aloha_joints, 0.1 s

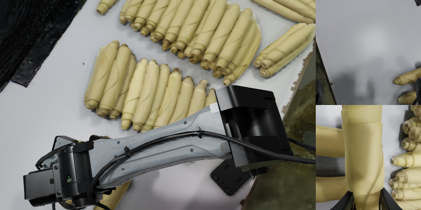R joints 60 104 81 -70 20 26, 211 21 99, 27 -20 -94, 52 -80 32, 28. L joints 13 78 98 -84 6 10, 276 277 296, 45 0 -89, 3 -100 2, 98. Camera 61 9 796, 22 -20 -95, -66 -75 0
[0.231, 1.358, 1.709, -1.469, 0.111, 0.178, 1.00, 1.046, 1.816, 1.419, -1.217, 0.342, 0.458, 0.28]

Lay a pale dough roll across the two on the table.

[0.231, 1.358, 1.709, -1.469, 0.111, 0.178, 1.00, 1.084, 1.903, 1.487, -1.304, 0.339, 0.724, 0.27]
